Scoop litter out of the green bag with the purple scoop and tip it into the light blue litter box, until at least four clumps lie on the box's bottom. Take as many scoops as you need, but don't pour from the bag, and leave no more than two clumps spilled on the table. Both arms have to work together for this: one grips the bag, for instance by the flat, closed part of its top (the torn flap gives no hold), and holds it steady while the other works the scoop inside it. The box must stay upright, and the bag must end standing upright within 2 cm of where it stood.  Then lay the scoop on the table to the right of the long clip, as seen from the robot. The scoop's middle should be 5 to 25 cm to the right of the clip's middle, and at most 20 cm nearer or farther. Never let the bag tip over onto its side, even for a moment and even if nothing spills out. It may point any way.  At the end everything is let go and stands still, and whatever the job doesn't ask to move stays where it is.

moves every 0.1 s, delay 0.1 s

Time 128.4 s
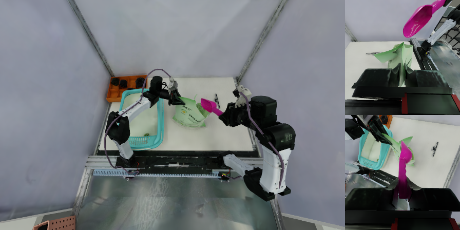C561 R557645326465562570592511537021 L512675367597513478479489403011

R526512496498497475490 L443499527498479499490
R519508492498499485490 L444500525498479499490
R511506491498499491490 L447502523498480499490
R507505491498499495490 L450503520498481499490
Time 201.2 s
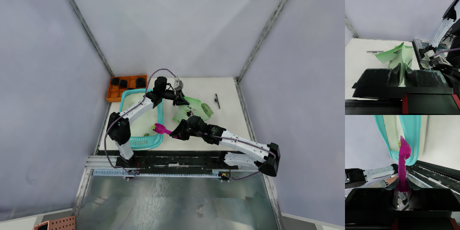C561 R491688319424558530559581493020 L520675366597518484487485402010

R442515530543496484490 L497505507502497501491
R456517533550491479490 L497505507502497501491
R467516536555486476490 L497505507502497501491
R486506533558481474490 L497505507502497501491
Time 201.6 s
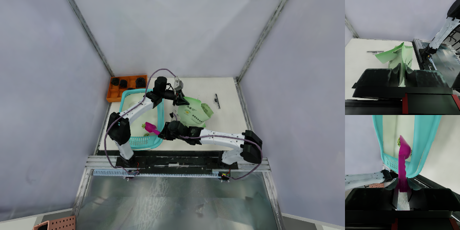C561 R475700323432561540572565524020 L520675366597518484487485402010

R495493529559476474490 L497505507502497501491
R501480522559472474490 L497505507502497501491
R504477518559470473490 L497505507502497501491
R505479516556467469490 L497505507502497501491
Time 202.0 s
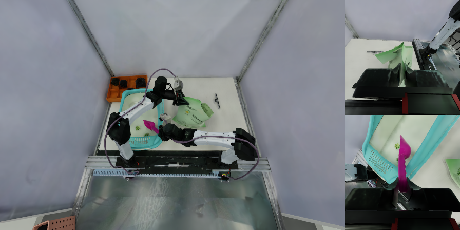C561 R475705329436558551572522566020 L520675366597518484487485402010

R505481516554466467490 L497505507502497501491
R503481517548467467490 L497505507502497501491
R498480516542467469490 L497505507502497501491
R495480513532473476490 L497505507502497501491
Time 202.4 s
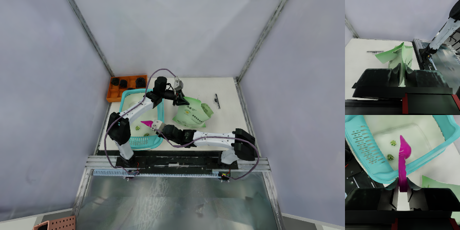C561 R478704333436556553543469585020 L520675366597518484487485402010

R493482511524479482490 L497505507502497501491
R495489508516488488490 L497505507502497501491
R497494507510494493490 L497505507502497501491
R497494507506498497490 L497505507502497501491
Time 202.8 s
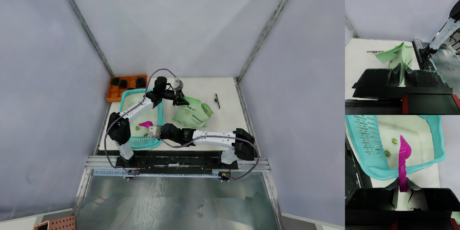C561 R477701335435557550516446582020 L520675366597518484487485402010

R496491506504500499490 L497505507502497501491
R496491506503501500490 L497505507502497501491
R496491506503501501490 L497505507502497501491
R496491505502501502490 L497505507502497501491
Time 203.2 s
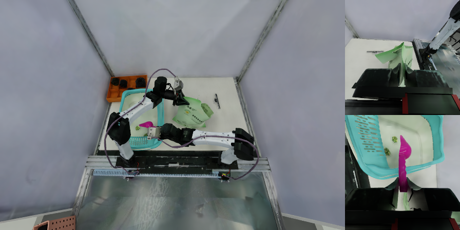C561 R477701335435557550513443581020 L520675366597518484487485402010

R498494505 L497505507502497501491
R499495504 L497505507502497501491
R499497503 L497505507502497501491
R500498502 L497505507502497501491
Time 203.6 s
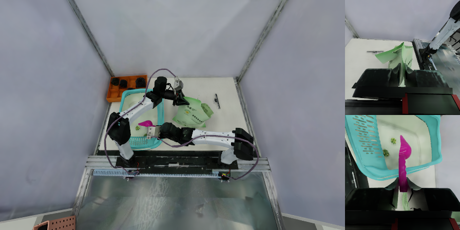C561 R477700336435556551513443581020 L520675366597518484487485402010

L497505507502497501491
L497505507502497501491
L497505507502497501491
L497505507502497501491
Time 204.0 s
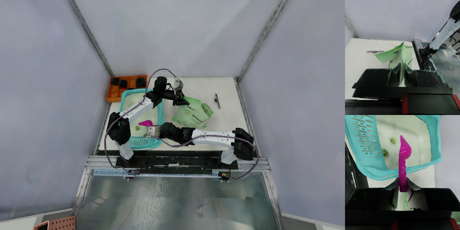C561 R477700336435556551514442581020 L520675366597518484487485402010

L497505507502497501491
L497505507502497501491
L497505507502497501491
L498505507502497501491
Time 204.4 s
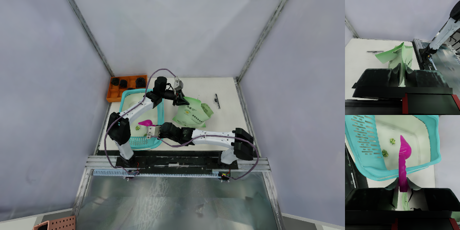C561 R476699336435556552514442580020 L520675366597518484487485402010

L498505507502497501491
L497505507502497501491
R502500498496503503490 L497505507502497501491
R503498497493506507490 L497505507502497501491
R507495493482515516490 L498505507502497501491
R510491489473523525490 L497505507502497501491
R515486485464529533490 L498505507502497501491
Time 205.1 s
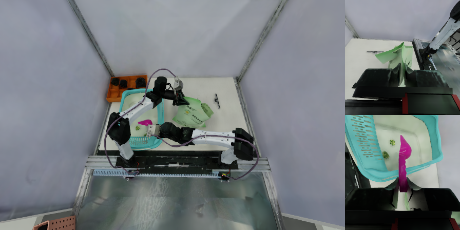C561 R476699336435555552523449583020 L520675366597518484487485402010

R518483483459532538490 L497505507502497501491
R518480483455532540490 L497505507502497501491
R518481484453532541490 L497505507502497501491
R519483486450531540490 L498505507502497501491
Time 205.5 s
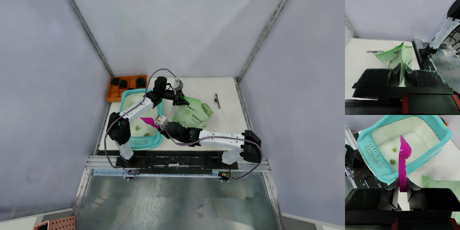C561 R480694331432550553557492581020 L520675366597518484487485402010

R521484485448529539490 L498505507502497501491
R526482485446527538490 L497505507502497501491
R531482484445524537490 L497505507502497501491
R543480483443520534490 L498505507502497501491
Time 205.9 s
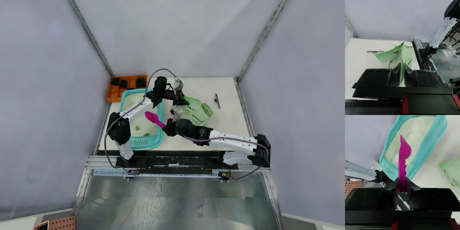C561 R484684329428543554570549553020 L520675366597518484487485402010

R552479483441517532490 L498505507502497501491
R565479481444513527490 L497505507502497501491
R573481476447509522490 L497505507502497501491
R577486468459504513490 L497505507502497501491
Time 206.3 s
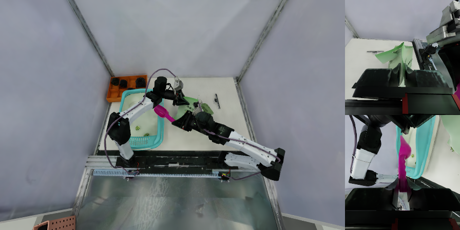C561 R501670330424538553550586508020 L520675366597518484487485402010

R575487461469501506490 L498505507502497501491
R570483455486499495490 L498505507502497501491
R565483451499497486490 L498505507502497501491
R562487455514496471490 L497505507502497501491
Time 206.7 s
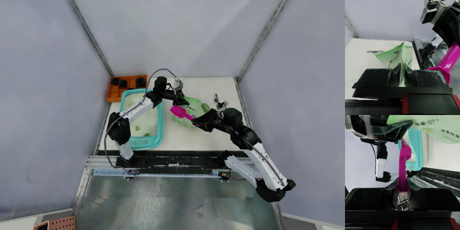C561 R526660325427541555539591485020 L520675366597518484487485402010

R559488460524494461490 L497505507502497501491
R554495467526490451490 L495505506502497501491
R553504475525489444490 L492505506502497501491
R553511489520488438490 L484504505502498500491
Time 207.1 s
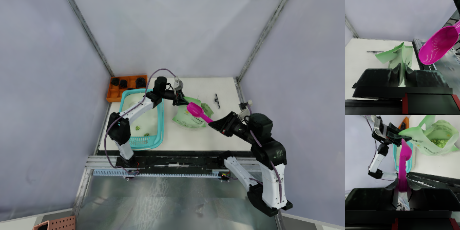C561 R543648315441543569565576508020 L520675366597518484487485402010

R554514499516487434490 L477503504
R549517506509486436490 L469502505502498499491
R545518509505486439490 L465498506502498498490
R536518507501488451490 L459496510502495497490
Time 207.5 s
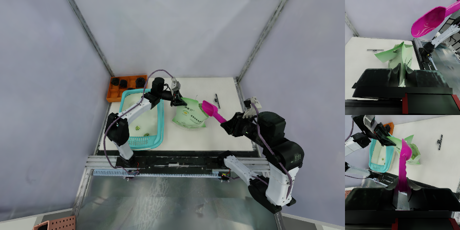C561 R557646315462555574592527527020 L516676365597518484487485402010

R530516504499492462490 L452496515501493497490
R523513500499497475490 L446496520500490497490
R516510496498498485490 L444497524498488498490
R510509494498498491490 L445499525498487498490
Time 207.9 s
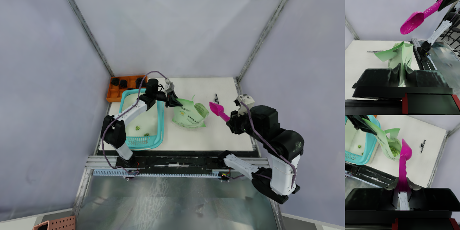C561 R564648318476564573593495536020 L508675364598513482484488402010

R508508495497500494490 L446501524498487498490
R505507495497500496490 L450502521498487498491
R504507494497499496490 L453504519498488498491
R503506495497499497490 L462504517499489499491
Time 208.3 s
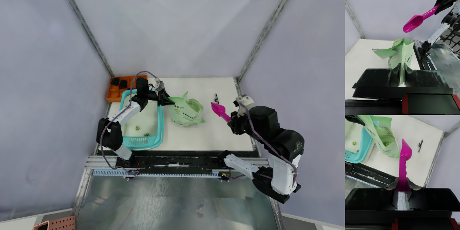C561 R565648318479565573593490536020 L497674367599509488489487401010

R502504497497500499490 L469504516499491500491
R501503498 L477504514499492500491
L481504513499493501491
R496500499 L487504511499493501491
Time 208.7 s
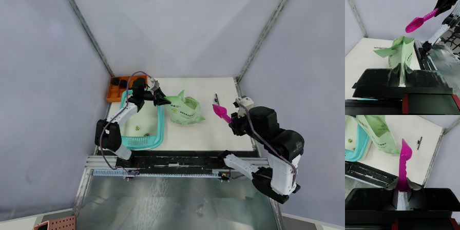C561 R567649317482567572593489534020 L492674368599508490492486401010

R495500500500497501490 L491504511500494502491
R497500500 L501503510500495503491
R498499501 L511502509500496503491
L520503508500497504491
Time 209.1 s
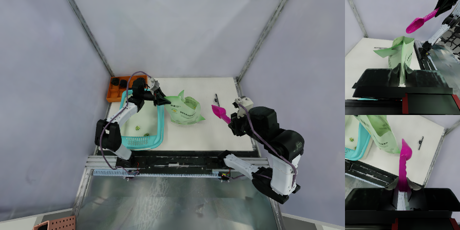C561 R566650317479567571593490536020 L492674368599508490492486401010

L525504508500498505491
L525504508500498505491
L524504507500498505491
L522504506500498505491
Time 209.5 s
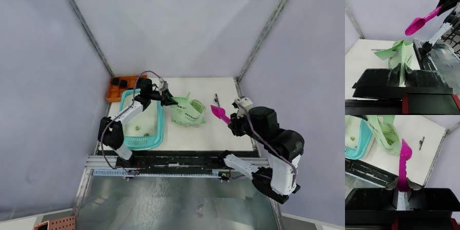C561 R566650316478568570592490538020 L504674366598511486488488402010

L522503506500498506491
L520503506500497505491
L518502507500496505491
L512500508500495504491
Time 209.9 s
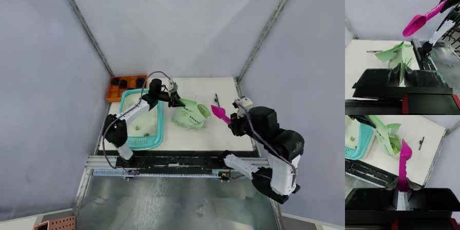C561 R566650316479567571592490537020 L514676364597516483484488402010

L511500509500495504491
L510500507501495503491
L511501506502496503491
L509501505502496502491
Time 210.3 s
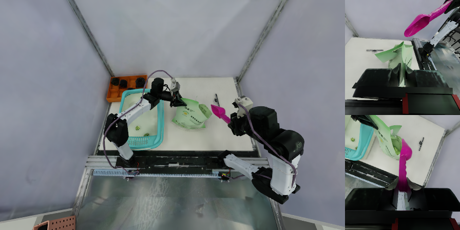C561 R566649317479567571592490537020 L516676364597518484487485402010

L507502505502497502491
L506502505502497501491
L505502505503497501491
L505502505503497501491
L505502505503498501491
L505503505503498501491
L505503505503498501491
L505502505503498501491
L505502505502498501491
L505503505502498501491
L505502505502498501491
L505503505503498501491
R500501500500499499490 L505502505503498501491
R499500501499498498490 L505502505503498501491
R497500503499494496490 L505502505503498501491
